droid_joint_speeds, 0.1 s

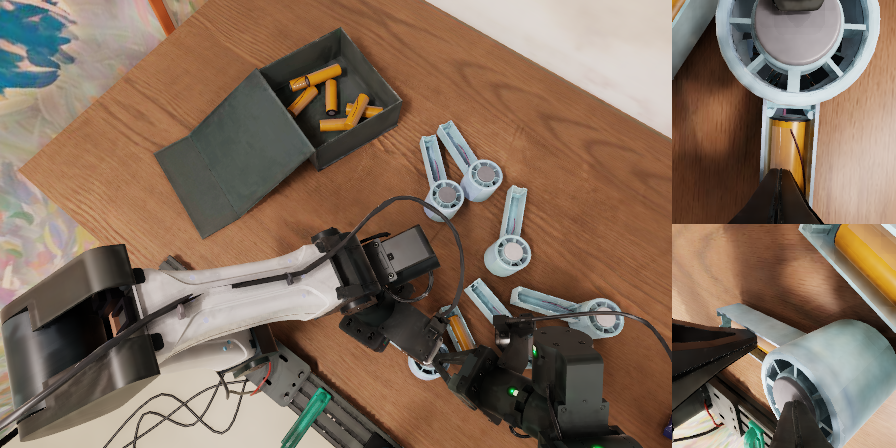R joints 43 78 33 -13 -34 49, 156 13 71, -5 69 -72, 3 -72 -69, 0. L joints -31 69 30 -36 21 55, 157 93 43, 3 -43 -90, -100 -6 0, 0. Camera 57 118 704, 26 21 -94, 61 -79 -1

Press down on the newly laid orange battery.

[0.00, 0.00, 0.01, -0.03, 0.00, 0.00, 1.00, 0.02, -0.01, 0.00, 0.02, -0.01, 0.02, 1.00]
